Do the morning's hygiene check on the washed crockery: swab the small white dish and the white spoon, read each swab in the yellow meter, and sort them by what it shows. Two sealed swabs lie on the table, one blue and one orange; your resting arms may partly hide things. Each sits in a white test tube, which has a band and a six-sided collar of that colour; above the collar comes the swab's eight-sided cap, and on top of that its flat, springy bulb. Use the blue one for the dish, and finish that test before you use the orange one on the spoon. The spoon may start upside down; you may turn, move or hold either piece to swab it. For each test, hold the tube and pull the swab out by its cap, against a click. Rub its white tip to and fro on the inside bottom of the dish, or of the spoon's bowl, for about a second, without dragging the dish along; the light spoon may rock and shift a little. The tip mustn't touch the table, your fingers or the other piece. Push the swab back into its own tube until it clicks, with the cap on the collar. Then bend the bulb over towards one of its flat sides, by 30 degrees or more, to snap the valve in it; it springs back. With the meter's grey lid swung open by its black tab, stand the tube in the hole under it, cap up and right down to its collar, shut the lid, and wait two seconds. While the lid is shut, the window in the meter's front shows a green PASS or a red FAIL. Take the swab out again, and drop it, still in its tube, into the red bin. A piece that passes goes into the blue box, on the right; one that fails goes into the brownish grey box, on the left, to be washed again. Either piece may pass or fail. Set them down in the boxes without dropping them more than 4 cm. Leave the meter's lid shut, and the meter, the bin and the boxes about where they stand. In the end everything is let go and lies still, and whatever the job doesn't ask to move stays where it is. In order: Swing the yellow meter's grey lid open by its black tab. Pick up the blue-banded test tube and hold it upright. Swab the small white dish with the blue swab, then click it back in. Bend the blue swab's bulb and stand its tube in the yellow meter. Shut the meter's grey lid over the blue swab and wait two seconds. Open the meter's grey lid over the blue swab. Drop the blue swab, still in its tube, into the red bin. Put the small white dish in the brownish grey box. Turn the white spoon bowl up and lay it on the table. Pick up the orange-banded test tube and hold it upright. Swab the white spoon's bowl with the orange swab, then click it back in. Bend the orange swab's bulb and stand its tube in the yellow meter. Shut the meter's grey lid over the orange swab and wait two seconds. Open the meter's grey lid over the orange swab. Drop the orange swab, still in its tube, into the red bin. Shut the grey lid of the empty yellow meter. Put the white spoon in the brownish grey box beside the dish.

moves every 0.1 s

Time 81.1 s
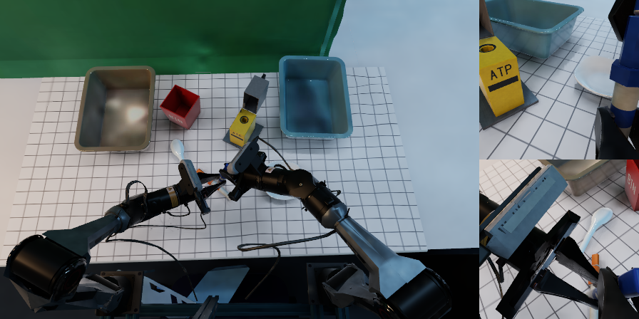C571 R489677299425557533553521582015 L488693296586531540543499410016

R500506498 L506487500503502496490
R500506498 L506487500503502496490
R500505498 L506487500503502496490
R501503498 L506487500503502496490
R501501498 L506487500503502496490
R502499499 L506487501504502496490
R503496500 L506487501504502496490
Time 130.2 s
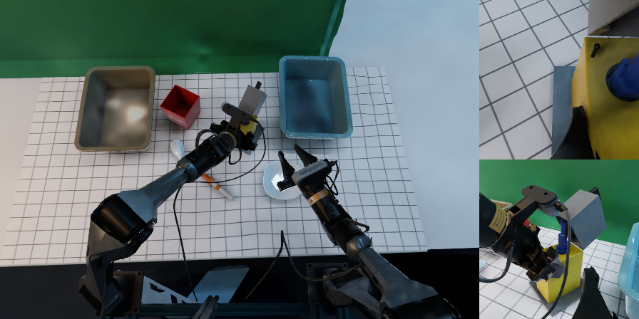C571 R531676313456514589589500545039 L502704339530575559588501453052

L501497504
L500497504
L500496503
L500497503
L500497503
L500496503
L500497503
L500497503
L500496503
L500497503
L500496503
L500497503
L500496503
L500497503
L500497503
L500497503
L500497503
L500497503
L500497503
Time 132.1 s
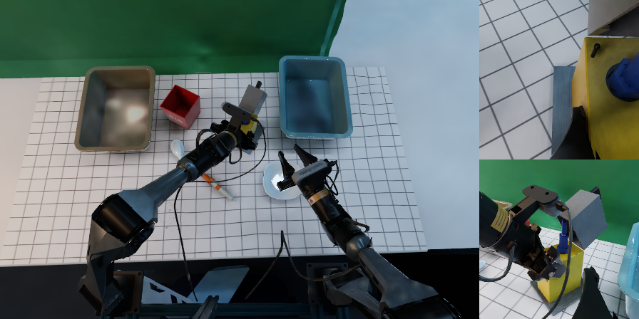C571 R531676313456514589589500545039 L502704339530575559588501453052

L500497502
L499497502
L499497502
L499497502
L499497501500500500518
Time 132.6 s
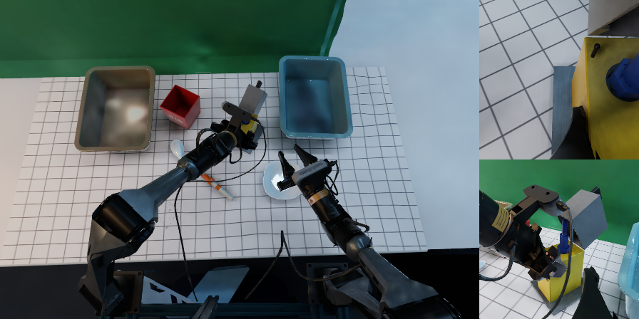C571 R531676313456514589589500545039 L502704339531575559588501453055

L499497501500500500518
L499498501500500500511
hold
hold
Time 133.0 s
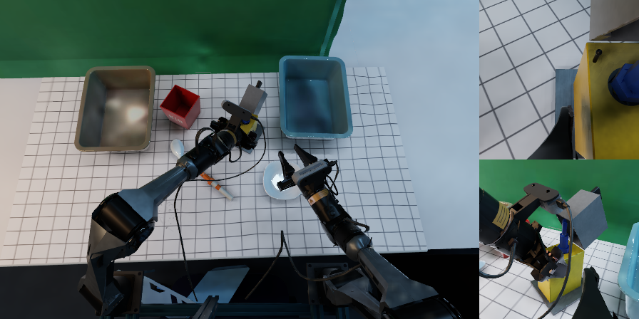C571 R531676313456514589589500545039 L502704340531575559588502452069

hold
L499490497
L499481496
L499463495501499499500
L499448494
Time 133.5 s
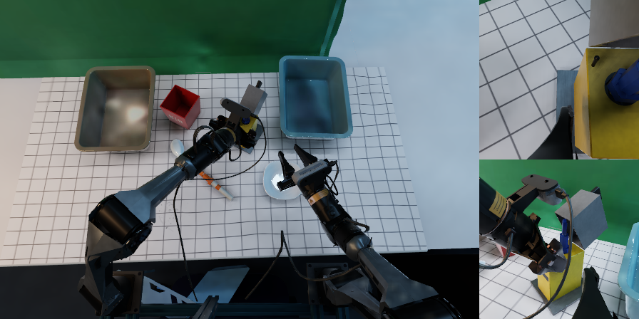C571 R531676313456514589589500545039 L501698340530575559589501454069

L505445505502500498500
L512450514502500498500
L513467517
L510487515
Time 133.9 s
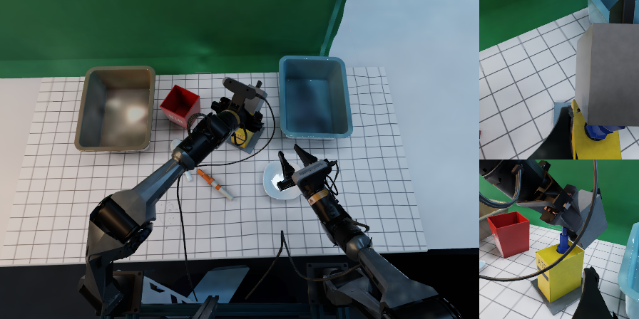C571 R531676313456514589589500545039 L505681345532571562589500454069

L508499511
L505501509
L504500508
L503498505500500500500
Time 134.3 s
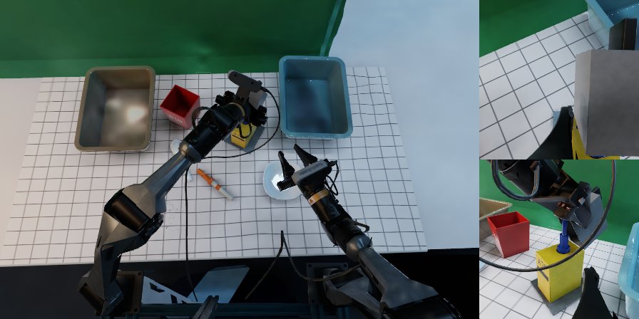C571 R531676313456514589589500545039 L507681349532572561588501453069

L503500505
L503501505
L504502506
L503502506
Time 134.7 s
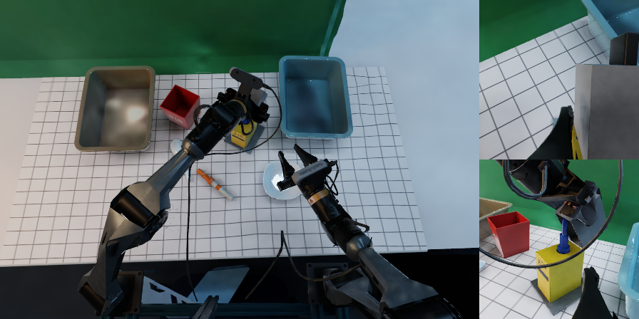C571 R531676313456514589589500545039 L508681351532572562588501453069

L502502503
hold
hold
hold
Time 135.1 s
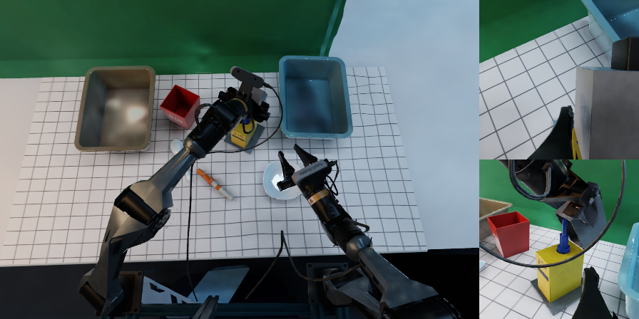C571 R531676313456514589589500545039 L509682352532572561588501453069

hold
L499500499499500501495
L500499499500500500495
L500500499500500500495
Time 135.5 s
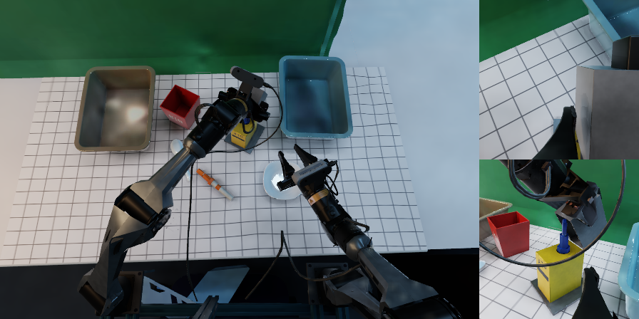C571 R531676313456514589589500545039 L509682352532573561588501453065

L500500500500500500495
L500500500500500500495
L500500500500500500495
L500500500500500500495
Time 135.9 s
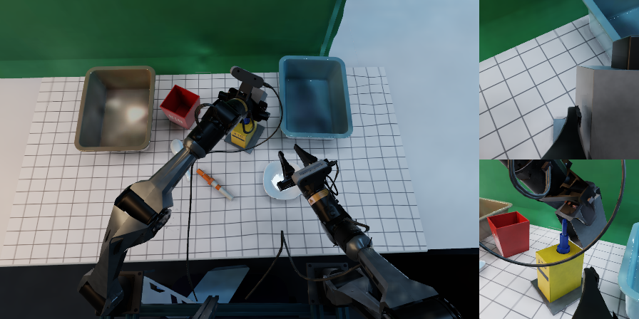C571 R531676313456514589589500545039 L509682352532573561588501453058

L500500500500500500495
L500500500500500500495
L500500500500500500495
L500500500500500500495
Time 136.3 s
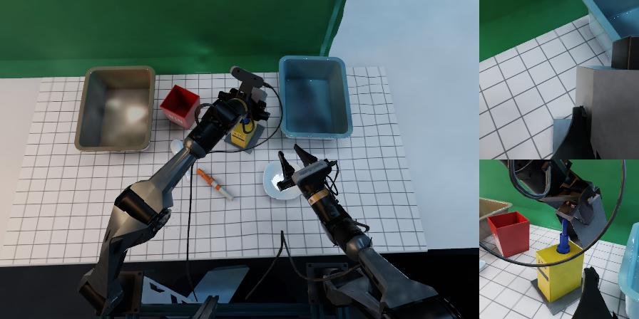C571 R531676313456514589589500545039 L509682352532573561588501453051

L500500500500500500495
L500500500500500500495
L500500499500500500495
L501500499500500500495
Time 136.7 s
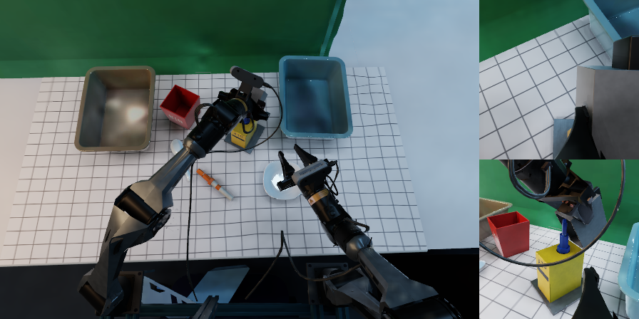C571 R531676313456514589589500545039 L508682352532573561589501453048

L501500499500500500495
L500500500500500500509
hold
hold
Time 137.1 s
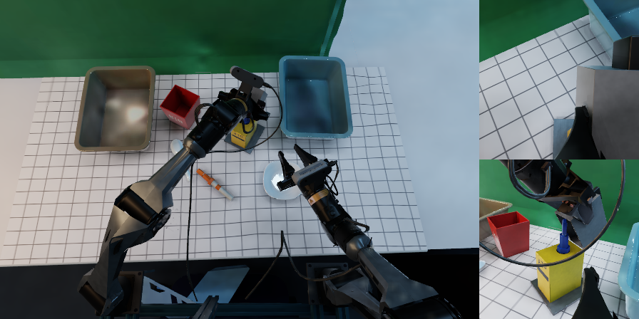C571 R531676313456514589589500545039 L508682352532573561589501453048

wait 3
L499501497503500498500
L497502494507500496500
L494506488512500493500
L490509485516500491500
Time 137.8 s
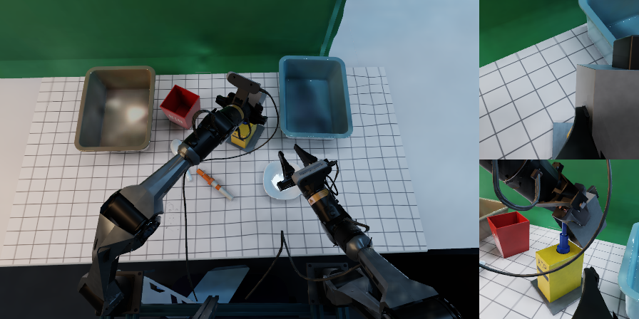C571 R531676313456514589589500545039 L507682350535565568589500453048

L488514481513500493500
L488518480509500495500
L488523480503500499500
L489526482
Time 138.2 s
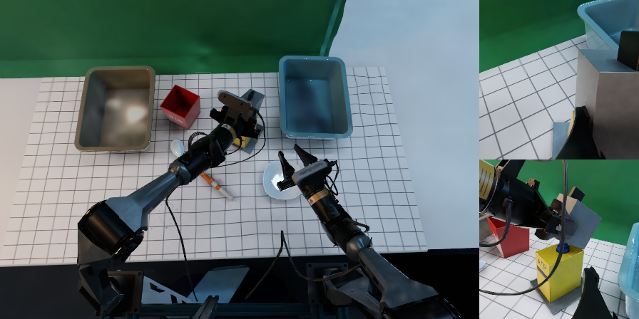C571 R531676313456514589589500545039 L504685344539554575589500454048

L491523487
L493524489496500503500
L494524491496500503500
L494524491495500504500
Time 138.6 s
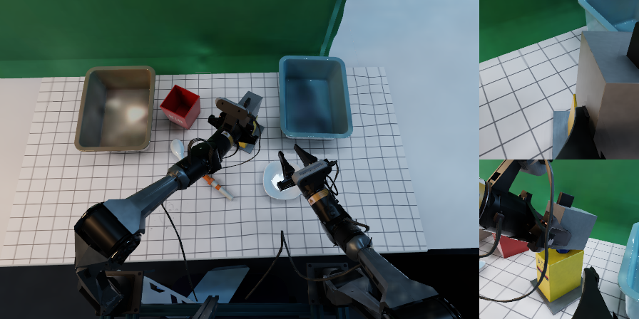C571 R531676313456514589589500545039 L503689342539555574589500454048

L494524491495500503500
L495521493496500503500
L495521494497500503500
L496521495498500502500
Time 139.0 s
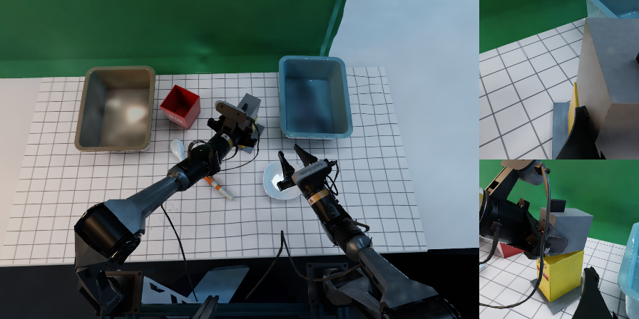C571 R531676313456514589589500545039 L502691340538556573589500454048

L497522496498500502500
L497522496497500502500
L497520496497500503500
L498518496497500503500
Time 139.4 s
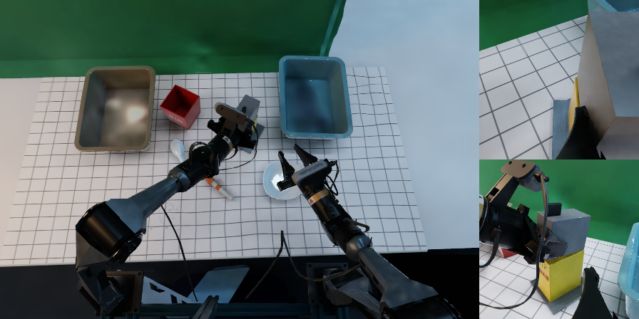C571 R531676313456514589589500545039 L502693340538556573589500454048

L498516496497500502500
L497515497498500502500
L497514497498500502500
L497514496497500502500
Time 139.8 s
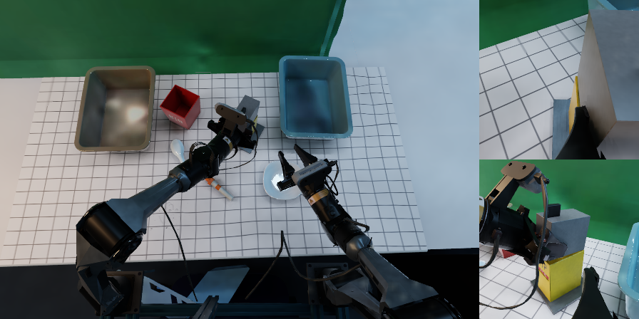C571 R531676313456514589589500545039 L502693340538556573589500454048

L498514496497500502500
L498514496498500502500
L498513497
L498513497498500502500
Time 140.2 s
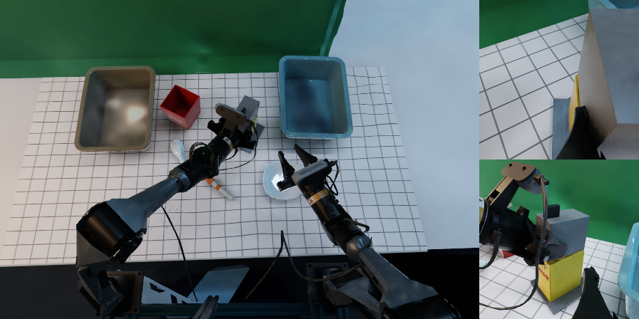C571 R531676313456514589589500545039 L502694340538556573589500454048

L497513497498500502500
L497513497498500502500
L498513497497500502500
L498513497497500502500
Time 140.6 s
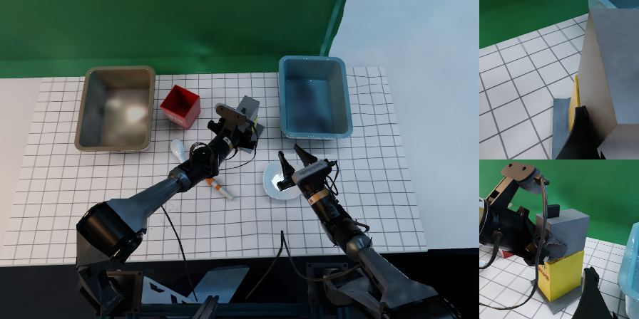C571 R531676313456514589589500545039 L502694340538557573589500454048

L498513497498501502500
L498511497
L498511497
L499511497
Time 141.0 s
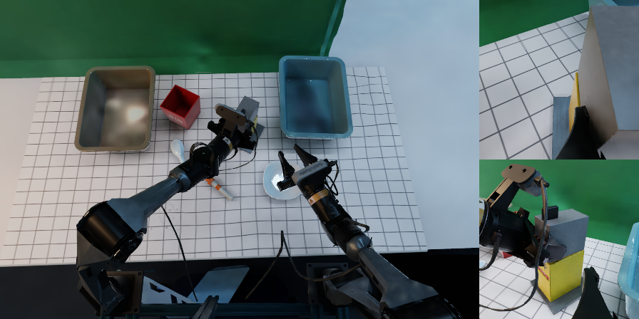C571 R531676313456514589589500545039 L502694340538557573589500454048

L499511497
L499510496
L499511496
L499511496
L499511497
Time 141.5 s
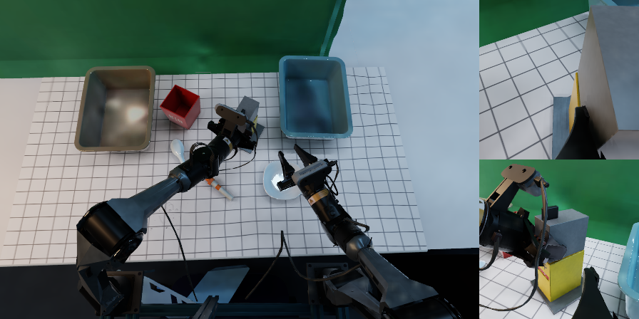C571 R531676313456514589589500545039 L502694340538557573589500454048

L499511497
L499510496
L499510496498501502522
L499510497498501502522
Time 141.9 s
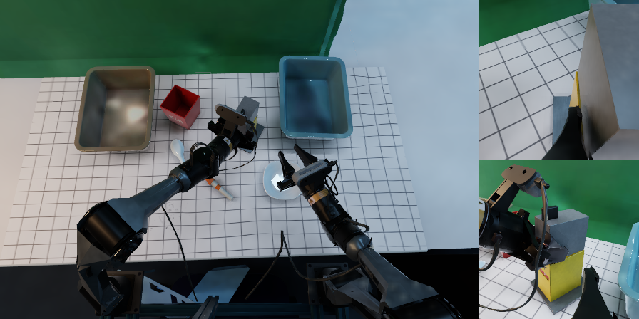C571 R531676313456514589589500545039 L502695340538557573589501454063

L499510497498501502512
L499507497
L499506497
L499505497
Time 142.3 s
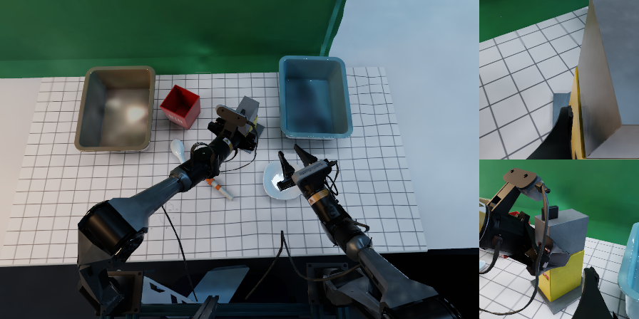C571 R531676313456514589589500545039 L502696340537558572588501453069

L499505498
L499505498
L499505498
L494504488498500502500
L489504479496501504500
L482490470496502505500
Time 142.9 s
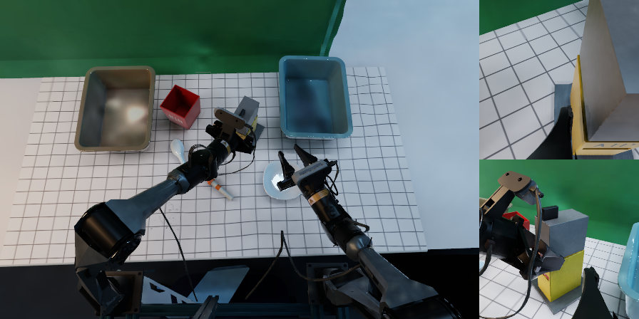C571 R531676313456514589589500545039 L499697336536561570588502453069

L480475464496503504500
L484458468498503501500
L487449474500504498500
L493464483500503498500
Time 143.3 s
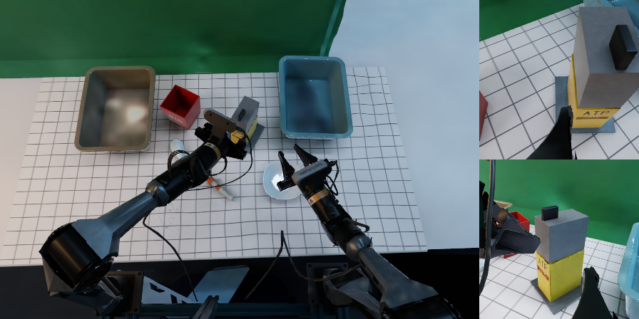C571 R531676313456514589589500545039 L495683328538562569587501451069

L497484489
L498499495
L498502497
L499500497
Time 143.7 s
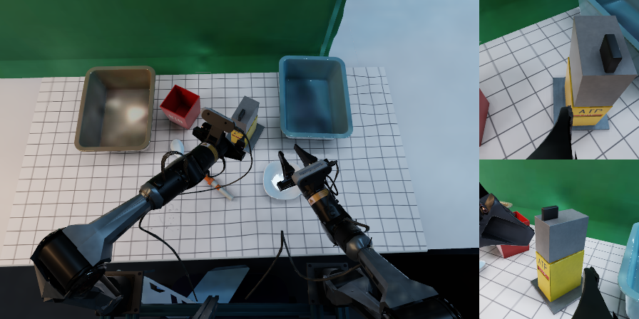C571 R531676313456514589589500545039 L494680327539562568587501450069

L499501497
L499500497
L499500497
L499500497
L499500497
L499500497
L499500497
L499500497
L499500497
L499501497
L500501498
hold
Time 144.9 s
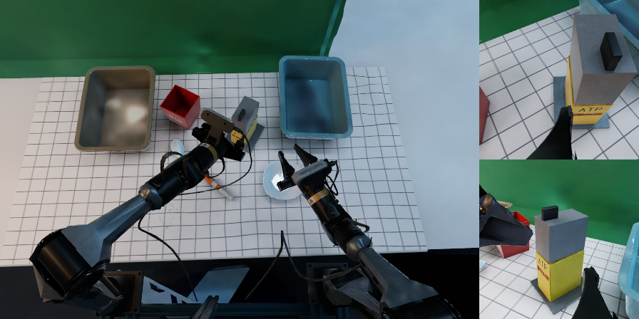C571 R531676313456514589589500545039 L494680326539562568587501450069

hold
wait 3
L500500499500500500460
L500500499500500500460
L500500499500500500460
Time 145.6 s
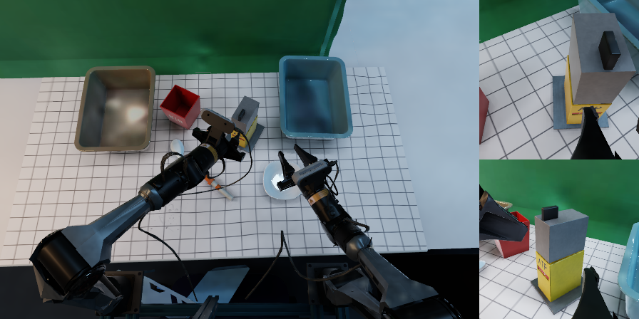C571 R531676313456514589589500545039 L494681326539562568586501450030

L500500500501500500470
L500500500501500500483
hold
hold
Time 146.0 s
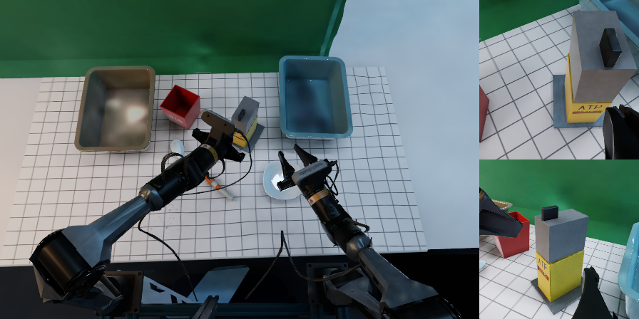C571 R531676313456514589589500545039 L494681326539562568587501450003

L501498500
L500498500
L501498501
hold
L504499507
L508499513
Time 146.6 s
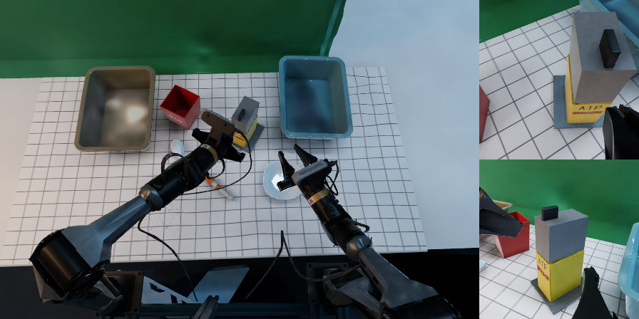C571 R531676313456514589589500545039 L494681326539562568586501450003

L514495523
L517494531
L516487533501500499500
L513481532502500498500
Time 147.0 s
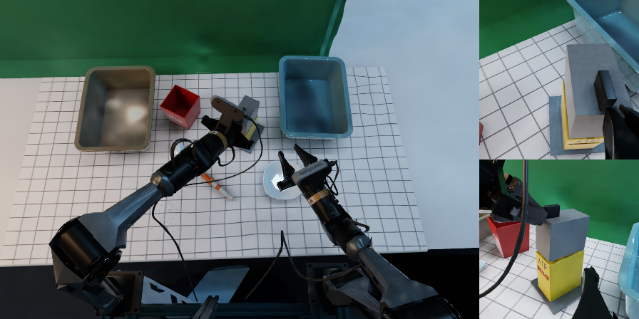C571 R531676313456514589589500545039 L501677334541560569586501448003

L513479532503501498500
L515480534504501498500
L516485536504501498500
L517489537504501497500
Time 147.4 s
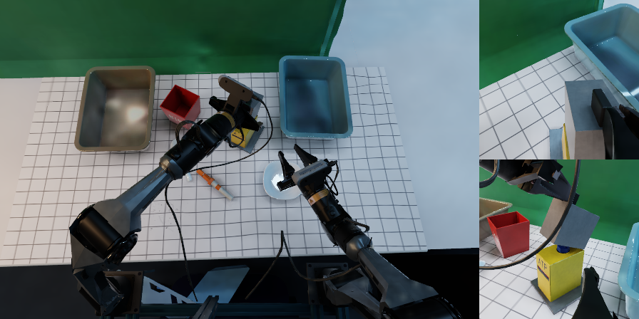C571 R531676313456514589589500545039 L506670345543556571585501447003

L517495538504502497500
L517499539504502497500
L517505539504502497500
L516509536503501497500
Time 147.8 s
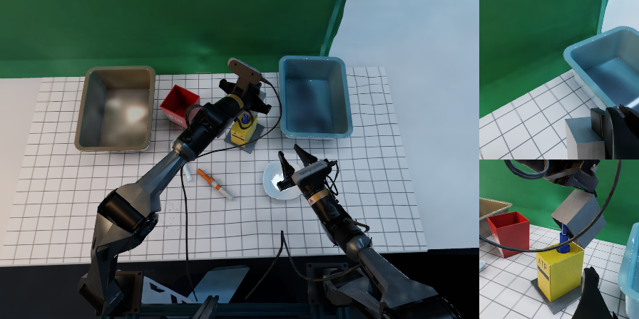C571 R531676313456514589589500545039 L513669357547550573583501445003

L510509526
L507511522501501499500
L506511519502501499500
L506512518
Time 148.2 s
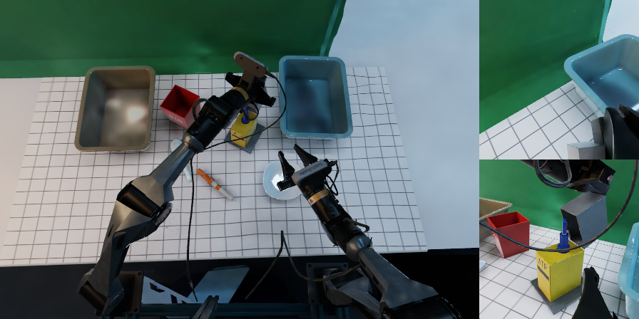C571 R531676313456514589589500545039 L517672364549547573583501444003

L504511516501500498500
L502510513
L501509511
L500510509500500500500
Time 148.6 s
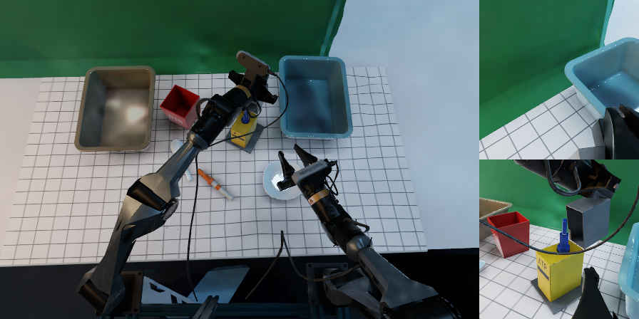C571 R531676313456514589589500545039 L518674367550545574582501443003

L499510508
L499511508500500500500
L499511509
L499510507
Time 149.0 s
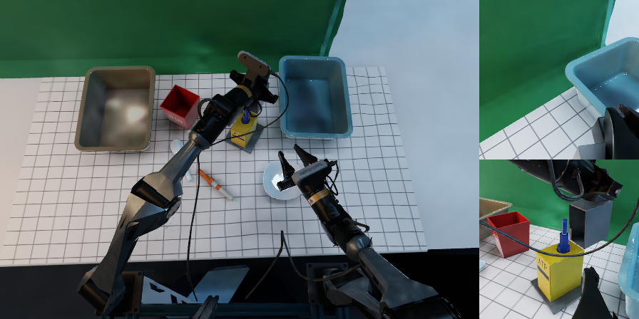C571 R531676313456514589589500545039 L519676369551545574582501443003

L498508506
L497507504
L497507503
L496506503
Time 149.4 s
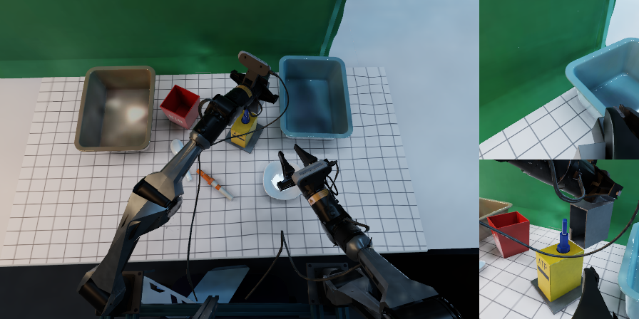C571 R531676313456514589589500545039 L519676369551544574582501443003

L496506503
L496507503
L497506503
L497506503
L497505503
L497505503
L497505503
L497505503
L497505503
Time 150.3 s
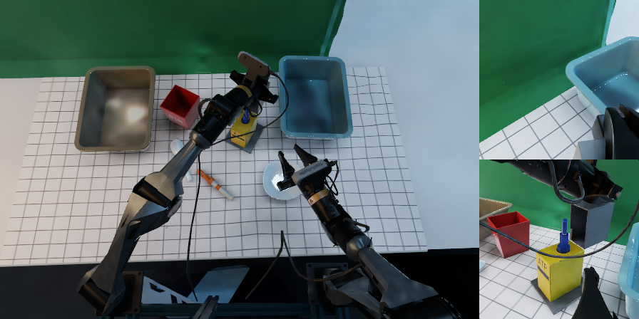C571 R531676313456514589589500545039 L519677369551545574582501443003

L497504503
L498503502
L498503501
L499503501
